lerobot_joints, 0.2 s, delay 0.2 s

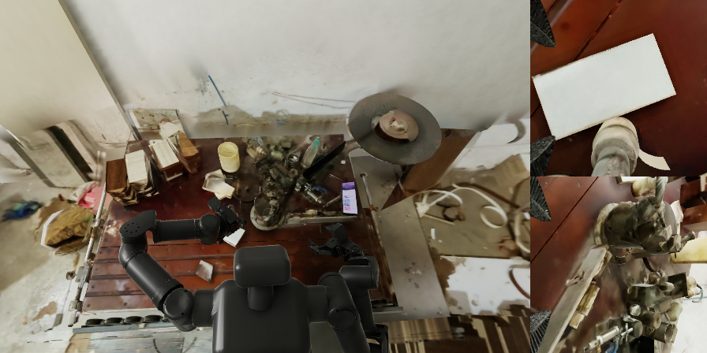R joints 32 -19 -28 -158 -3 64 53, 328 -250 111, 64 46 -61, 58 -82 -1, 95. L joints 94 131 75 -129 165 -31 78, 358 123 40, 5 4 -100, 61 -79 0, 94. Camera -121 -8 1339, 52 -2 -85, -4 -100 0
{"right_j1.pos": 32.0, "right_j2.pos": -19.2, "right_j3.pos": -28.2, "right_j4.pos": -158.0, "right_j5.pos": -3.3, "right_j6.pos": 63.8, "right_j7.pos": 53.4, "right_grip.pos": 100, "left_j1.pos": 94.1, "left_j2.pos": 131.2, "left_j3.pos": 75.3, "left_j4.pos": -129.0, "left_j5.pos": 165.0, "left_j6.pos": -31.4, "left_j7.pos": 77.6, "left_grip.pos": 99}

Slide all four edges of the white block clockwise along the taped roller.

{"right_j1.pos": 32.0, "right_j2.pos": -19.2, "right_j3.pos": -28.2, "right_j4.pos": -158.0, "right_j5.pos": -3.3, "right_j6.pos": 63.8, "right_j7.pos": 53.4, "right_grip.pos": 100, "left_j1.pos": 89.8, "left_j2.pos": 127.3, "left_j3.pos": 73.3, "left_j4.pos": -125.1, "left_j5.pos": 163.1, "left_j6.pos": -6.8, "left_j7.pos": 75.7, "left_grip.pos": 100}
